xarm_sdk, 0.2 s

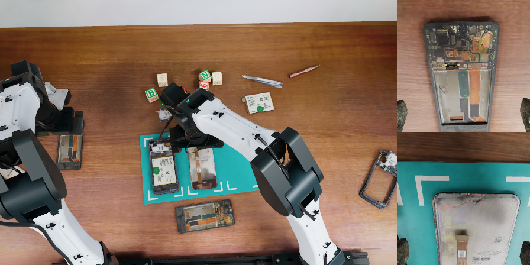R 325 29 36, -1 -2 -100, 9 -100 2, 90. L 368 394 57, -1 0 -100, 1 -100 0, 91. Camera 37 46 907, 35 -3 -94, -3 -100 1
right.set_servo_cartesian([325.1, 29.5, 35.9, 179.1, 0.7, 4.9])
right.set_gripper_position(826)
left.set_servo_cartesian([367.5, 393.6, 57.4, 179.7, 0.3, 0.8])
left.set_gripper_position(838)

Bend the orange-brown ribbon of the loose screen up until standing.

right.set_servo_cartesian([324.0, 32.1, 37.5, 179.8, 1.0, 5.0])
right.set_gripper_position(830)
left.set_servo_cartesian([367.5, 393.7, 57.4, 179.8, 0.3, 0.8])
left.set_gripper_position(843)
